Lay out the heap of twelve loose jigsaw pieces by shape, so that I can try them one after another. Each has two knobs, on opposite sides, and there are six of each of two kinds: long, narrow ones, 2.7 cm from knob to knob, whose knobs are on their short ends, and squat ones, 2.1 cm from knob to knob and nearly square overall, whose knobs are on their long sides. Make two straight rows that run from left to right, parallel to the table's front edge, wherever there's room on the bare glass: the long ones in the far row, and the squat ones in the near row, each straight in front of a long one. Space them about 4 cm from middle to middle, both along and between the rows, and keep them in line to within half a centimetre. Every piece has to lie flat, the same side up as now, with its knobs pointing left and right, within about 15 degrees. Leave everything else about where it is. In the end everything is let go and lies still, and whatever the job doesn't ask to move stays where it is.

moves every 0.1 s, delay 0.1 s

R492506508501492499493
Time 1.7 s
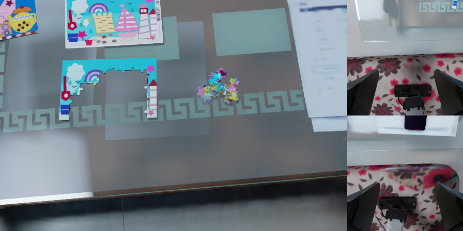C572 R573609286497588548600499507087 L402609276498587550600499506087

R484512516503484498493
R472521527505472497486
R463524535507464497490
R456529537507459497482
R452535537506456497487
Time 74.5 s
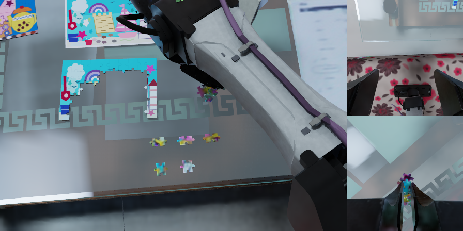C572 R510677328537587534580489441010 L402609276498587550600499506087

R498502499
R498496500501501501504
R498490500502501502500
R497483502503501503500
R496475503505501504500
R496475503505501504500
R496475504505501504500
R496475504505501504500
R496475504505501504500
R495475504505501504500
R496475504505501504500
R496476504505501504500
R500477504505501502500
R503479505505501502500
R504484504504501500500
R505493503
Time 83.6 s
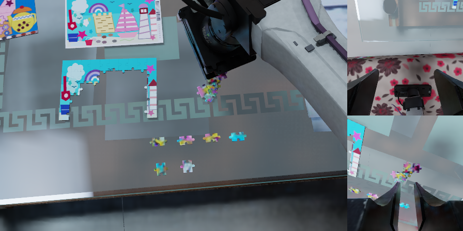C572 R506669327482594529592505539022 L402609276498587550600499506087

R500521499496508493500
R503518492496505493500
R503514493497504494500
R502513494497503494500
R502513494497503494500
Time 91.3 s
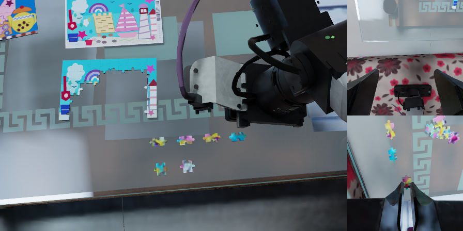C572 R523669306465593507498492600010 L402609276498587550600499506087

R504526489492495499500
R505531489490497498500
R504526489491497499500
R504520490493498500500
R503513491495498500500
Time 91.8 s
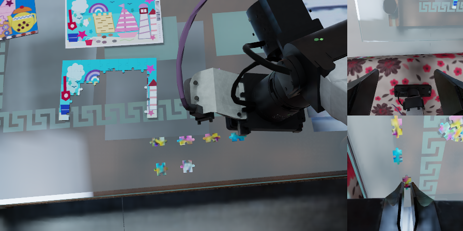C572 R524675305468595502495496600010 L402609276498587550600499506087

R503512491495498501500
R503512492495498501500
R503512491495498501500
R503510493496499500500
R502508495497499500500
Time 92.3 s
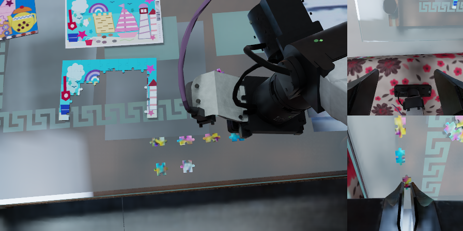C572 R524677304467595499494499600010 L402609276498587550600499506087

R500503497
R500501499
hold
hold
hold
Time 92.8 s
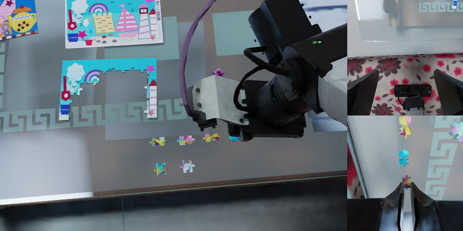C572 R524678303467594498493500600010 L402609276498587550600499506087

R501500498
R501501498
R501501498
hold
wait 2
R500499500500500500511
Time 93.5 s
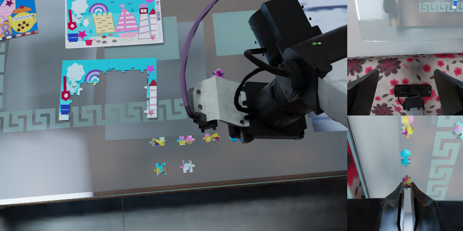C572 R525678302467594497493501600010 L402609276498587550600499506087

R500499500500500500512
R500499500500500500509
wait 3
R499489502503500501500
R498480504506500502500
R498473505508500503500
R498465506510500504500
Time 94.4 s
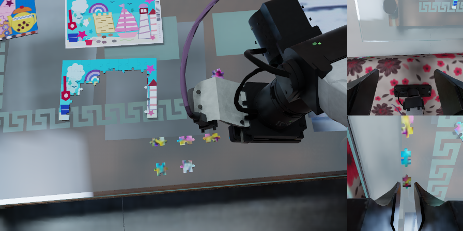C572 R524677303467594498493500600021 L402609276498587550600499506087

R493470507508498505500
R489479507505496505500
R482487508501493506500
R476488511500490507500
R470491515500488507500
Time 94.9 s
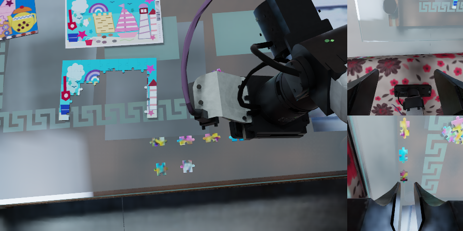C572 R522671305462592500489495599021 L402609276498587550600499506087

R469495513498488507500
R467496513498487506500
R464495513498487507500
R464494512498487507500
R465495511498487506500
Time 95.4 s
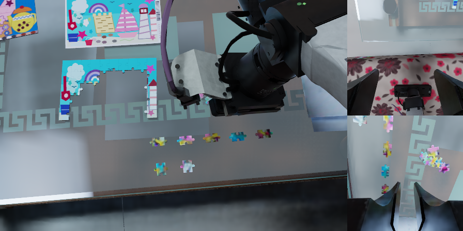C572 R513671311456590494478496598021 L402609276498587550600499506087

R468496511498488506500
R469497510498489505500
R472501511499492504500
R474504512500493504500
R481508506499495502500
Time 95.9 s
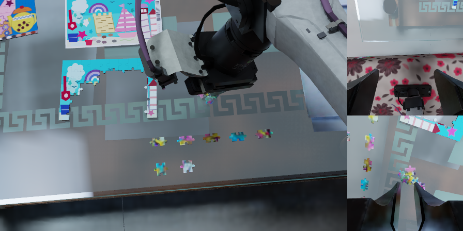C572 R504671319452587488468496595021 L402609276498587550600499506087

R487509501499496501500
R490505496499497501500
R490501497
R490500497
R490500497
R490500497
R490500497
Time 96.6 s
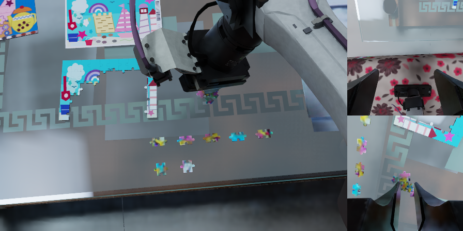C572 R502674320452587486467497594021 L402609276498587550600499506087

R491500498
R494500499
R497500501
R499500503
R500499503
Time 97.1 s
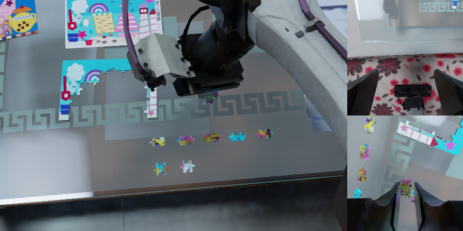C572 R500674319452586485465497593021 L402609276498587550600499506087

R500499503
R500498502
R500498502
hold
hold
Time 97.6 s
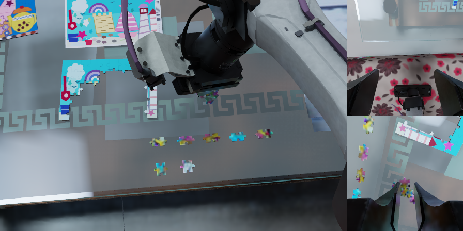C572 R499674319452586485465496593021 L402609276498587550600499506087

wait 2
R502505499498501499500
R504510498497501499500
R504513498496501498500
R503515497496501498500
R502512496496501498500
R503508497497501499500
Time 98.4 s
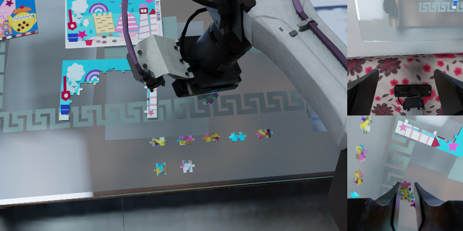C572 R499677319453586483464499593021 L402609276498587550600499506087

R503504498
R502504497
R502505497
R502505497
R502505497
R502504497
R502504497
R502504497
R502504497
R502504497
R502504497
R502504498
R502504498
R502503498
R502503498
R502503498
R502503498
R502503498
R502503498
R502503498
R502503498
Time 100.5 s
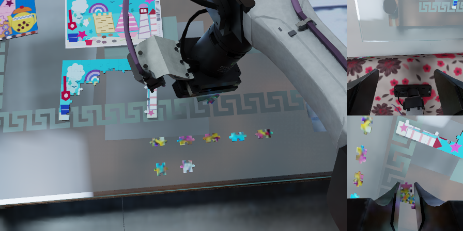C572 R499678319452586482465500594021 L402609276498587550600499506087

R502503498
R502503498
R502504498
R502505498
R502505498499500498488
R502505498499500498488
R503505497499500497493
R503505496498500497495
R503505496498500497495
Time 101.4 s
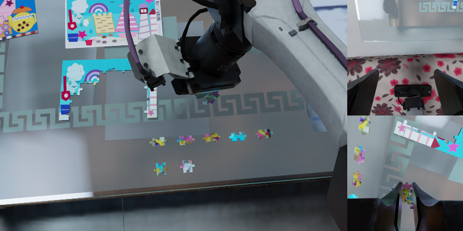C572 R499678319451585483465499594015 L402609276498587550600499506087

R503505496498500497495
R503499497500500498505
R503494498
R503486500503500499500
R502478501504500500500
R502478501504500500500
R502479500504500500500
R502479500504500500500
R502479500504500500500
R501479501504500500500
R501479502504500500500
R501479502505500500500
R500480504505500501500
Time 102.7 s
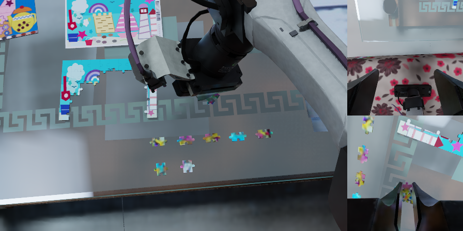C572 R500677318453586481466502594015 L402609276498587550600499506087

R498481507506500502500
R496485508506500503500
R496492507504499502500
R497497506503499502500
R497499506
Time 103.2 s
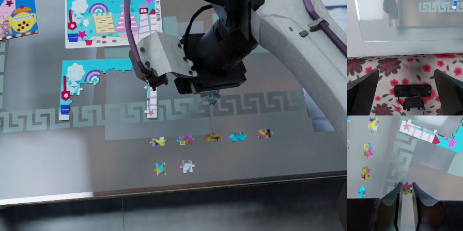C572 R501673318452586484466498594015 L402609276498587550600499506087

R497499506
R496499505
R496499505
R497500505
R498500504
R498501503
R498502501
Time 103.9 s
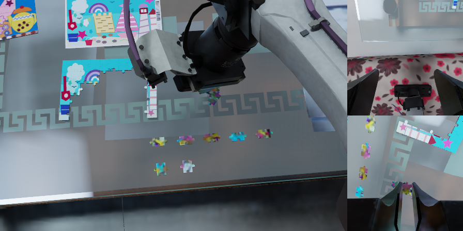C572 R500672319451586486466496594015 L402609276498587550600499506087

R499502500
R499502500
R500502500
R499502499
R500502499
R500503499
R500503499
R499503499
R498489498503502502500
R497475499506504504500
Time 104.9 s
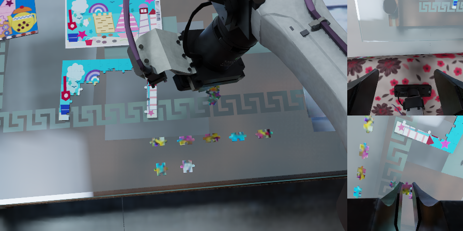C572 R500672320451586487465495594015 L402609276498587550600499506087

R497471495508507505500
R496466493509510507500
R496471487507511506500
R495479483505511506500
R496488478503511505500
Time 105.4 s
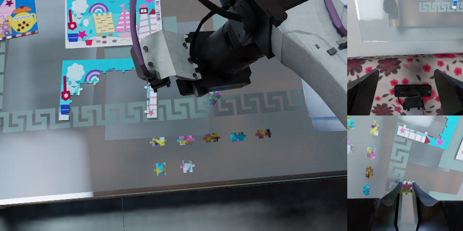C572 R500665316446584496472487595015 L402609276498587550600499506087

R498492475502511504500
R499492475502511504500
R499492476502511504500
R501494476501511503500
R502496476501510503500
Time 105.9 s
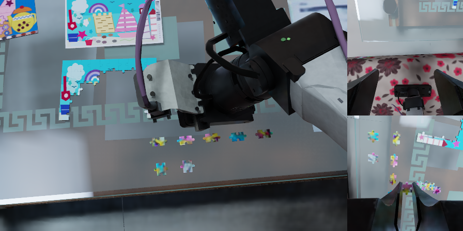C572 R501664305443582500482488598015 L402609276498587550600499506087

R503500477500509502500
R503503478500509501500
R504512480498507498500
R506520479496505496500
R506523486495504495500
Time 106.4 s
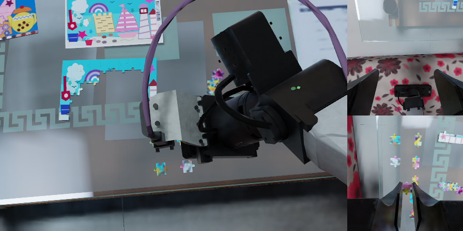C572 R502668294443582499489493599015 L402609276498587550600499506087

R506525491495504495500
R505525495495503495500
R506530494494503494500
R506526493494503494500
R506518494496502495500
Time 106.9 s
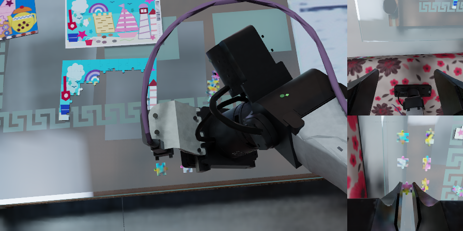C572 R502674292445583495490499599015 L402609276498587550600499506087

R505512495498502496500
R505511495498502496500
R505511495498502496500
R505511495498502496500
R505510495498502497500
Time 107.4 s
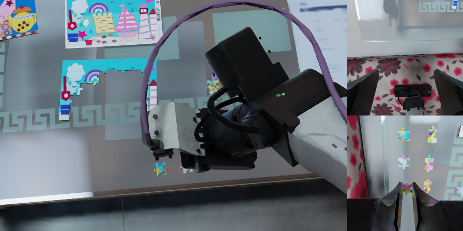C572 R503675292446584495490500600015 L402609276498587550600499506087

R503508496499502498500
R502504498
hold
hold
R499499501
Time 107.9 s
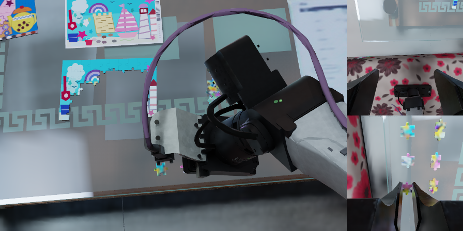C572 R504678290448585495492501600015 L402609276498587550600499506087

hold
hold
hold
hold
R500499500500499500514
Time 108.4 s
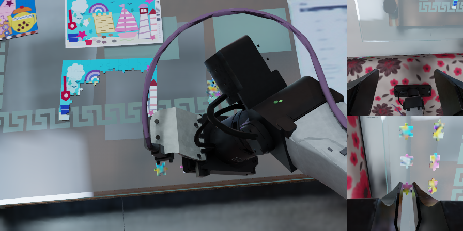C572 R504678291448585495492501600015 L402609276498587550600499506087

R500498500500499500512
R500498500500499500508
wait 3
R499489502502500501500
R497480504505500503500
R496472505507500505500
R496464507509500506500
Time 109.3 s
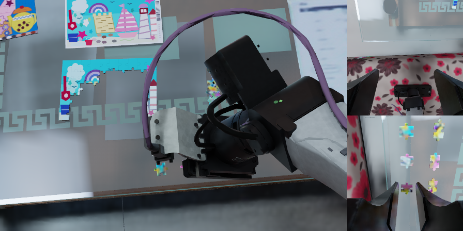C572 R504677291447585496492500600027 L402609276498587550600499506087

R497469512507512505500
R498479517503525503500
R502489524498544502500
R505494530496557501500
R508494529496564502500
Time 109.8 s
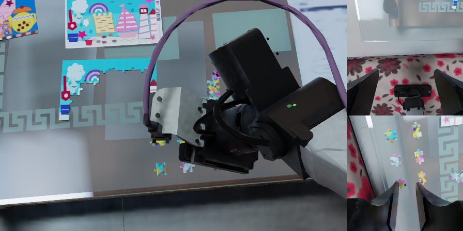C572 R504672295449585512522500598027 L402609276498587550600499506087

R509493529497566502500
R511494526497568502495
R512494525497569502495
R512494525497569501500
R511494526497569500500
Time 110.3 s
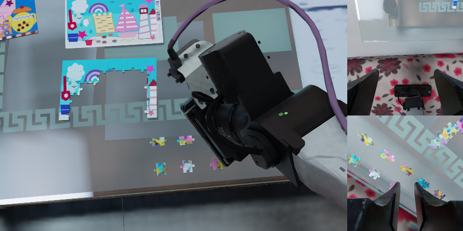C572 R508672301471589537584505554022 L402609276498587550600499506087

R510496525496568499500
R512500519494566498500
R513501516494562497500
R513500515494559497500
R512500515495552496500
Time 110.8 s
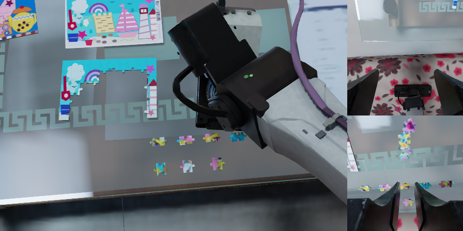C572 R508671310501592540598507483022 L402609276498587550600499506087

R511500515496547496500
R508504519498535497500
R505507522499526497500
R507510515499516496500
R511512508498511495500
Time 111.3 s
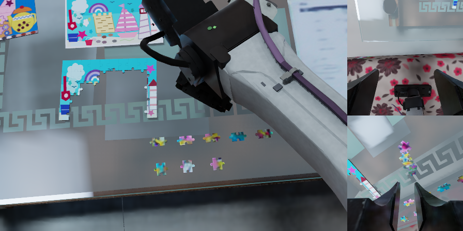C572 R504672319513593535585508448022 L402609276498587550600499506087

R515509502498507494500
R514505503499506495500
R512502505501505496500
R512501506501505496500
R512501506501504496500
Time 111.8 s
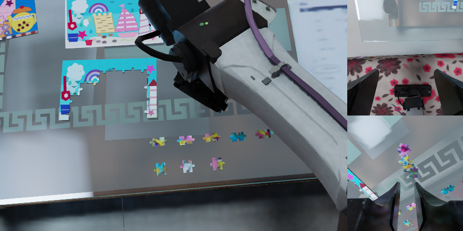C572 R504674318515593532583506445022 L402609276498587550600499506087

R512501506501504496500
R511502505501504496500
R509502503500503497500
R505501501
hold
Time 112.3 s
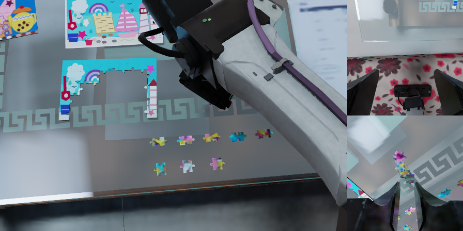C572 R507674319520593532581503442022 L402609276498587550600499506087

hold
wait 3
R501505499499500500500
R502509499498501499500
R502513499497501498500
R503515498497501498500
